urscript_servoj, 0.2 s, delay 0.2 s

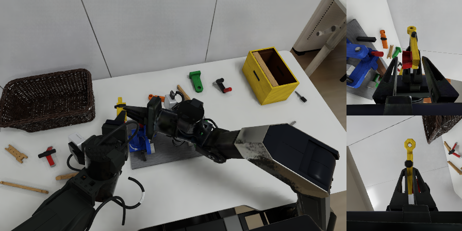R joints 47 122 -63 -58 12 113, 354 97 199, 53 85 -1, -29 17 -94, 8. L joints -44 91 -47 -19 25 -97, 326 109 203, 91 -27 -33, 29 -17 94, 38. Camera 43 44 671, 49 -11 -86, -22 -98 0
servoj([0.8150, 2.1353, -1.0919, -1.0174, 0.2040, 1.9732]) # right
rq_move(232) # right
servoj([-0.7671, 1.5846, -0.8278, -0.3236, 0.4445, -1.6903]) # left
rq_move(148) # left

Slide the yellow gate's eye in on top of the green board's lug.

servoj([0.8149, 2.1393, -1.0905, -1.0220, 0.2047, 1.9706]) # right
rq_move(255) # right
servoj([-0.7626, 1.5872, -0.8272, -0.3306, 0.4378, -1.6873]) # left
rq_move(222) # left
